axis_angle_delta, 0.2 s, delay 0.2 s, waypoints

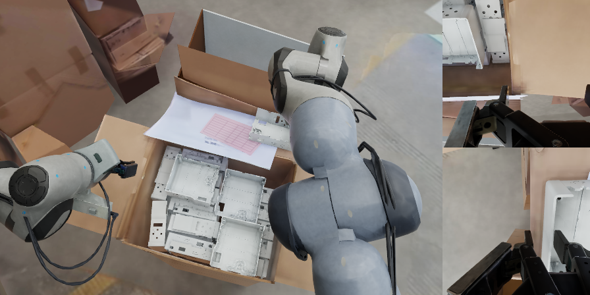R 648 -234 235, -31 4 -95, 21 98 -3, 31. L 466 286 333, 50 -8 -86, 18 98 0, 88. Camera 151 -24 1148, 42 3 -91, 8 -100 0

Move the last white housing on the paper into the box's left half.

right position: 0.1 0.6 -1.0; rotation: 0.86 -0.50 0.04 2.8; gripper: 3.0
left position: 0.2 0.0 0.0; rotation: -0.97 0.21 0.12 0.2; gripper: 8.8
